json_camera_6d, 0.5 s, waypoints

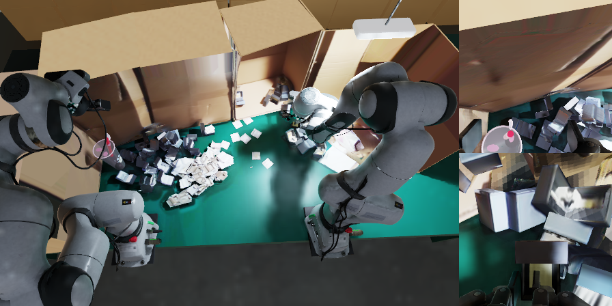R 321 -156 1308, 7 16 99, 98 18 -10, 18. L -479 -155 932, 1 -3 100, 100 -9 -1, 89. Camera 1156, -1 -44 -90
{"right": {"position": [0.321, -0.156, 1.308], "rotation": [0.196, -0.971, 0.140, 0.978, 0.184, -0.095], "gripper": 0.018}, "left": {"position": [-0.479, -0.155, 0.932], "rotation": [-0.087, -0.996, -0.030, 0.996, -0.087, -0.013], "gripper": 0.089}}

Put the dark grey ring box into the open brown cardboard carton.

{"right": {"position": [0.317, -0.154, 1.317], "rotation": [0.196, -0.970, 0.143, 0.978, 0.182, -0.104], "gripper": 0.018}, "left": {"position": [-0.479, -0.155, 0.932], "rotation": [-0.087, -0.996, -0.030, 0.996, -0.087, -0.013], "gripper": 0.089}}
